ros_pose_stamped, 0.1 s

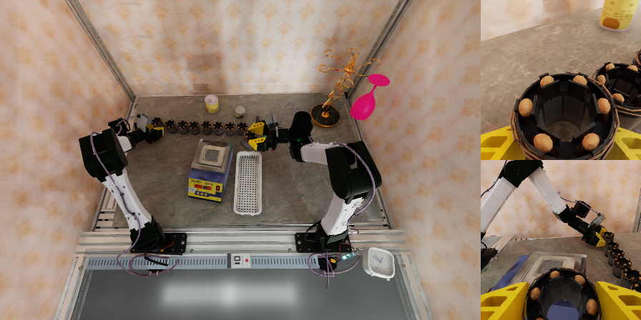R 344 -40 207, -1 100 -1, 100 1 -4, 49. L 526 398 33, 75 -56 -34, -60 -80 1, 50. Camera -115 3 852, 49 0 -87, 0 -100 0
right_pose: {position: {x: 0.3441, y: -0.0402, z: 0.2067}, orientation: {x: -0.508, y: -0.495, z: -0.485, w: 0.511}}
right_gripper: {position: 0.0486}
left_pose: {position: {x: 0.5262, y: 0.3984, z: 0.0328}, orientation: {x: 0.778, y: -0.255, z: 0.544, w: 0.185}}
left_gripper: {position: 0.0499}

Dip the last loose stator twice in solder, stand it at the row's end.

right_pose: {position: {x: 0.3440, y: -0.0402, z: 0.2106}, orientation: {x: -0.505, y: -0.497, z: -0.490, w: 0.508}}
right_gripper: {position: 0.0047}
left_gripper: {position: 0.0087}
